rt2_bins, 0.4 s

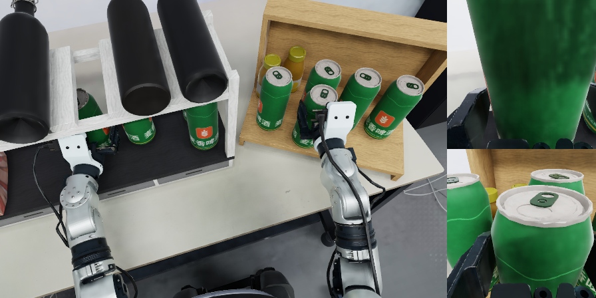R 433 -253 168, 99 -11 -7, -11 -99 -1, 65. L 482 225 121, 99 -9 -6, -9 -100 1, 78. Camera 64 9 681, 49 -8 -87, -16 -99 0

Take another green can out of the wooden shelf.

0 130 129 148 126 117 128 100 114 129 128 128 129 127 20
